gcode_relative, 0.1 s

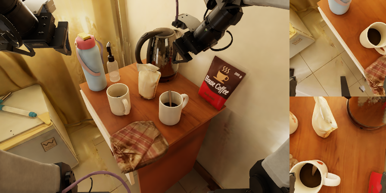R 369 -93 228, 40 36 -84, 66 -75 -1, 88. L 271 269 308, 47 -1 -88, -2 -100 0, 89. Camera -110 31 510, 72 1 -69, -1 -100 -3

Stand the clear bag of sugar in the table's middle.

T1 G91 G1 X0.3 Y0.3 Z0.4 A0.0 B0.0 C0.0 S89.1
T2 G91 G1 X0.0 Y0.0 Z0.0 A0.0 B0.0 C0.0 S89.6
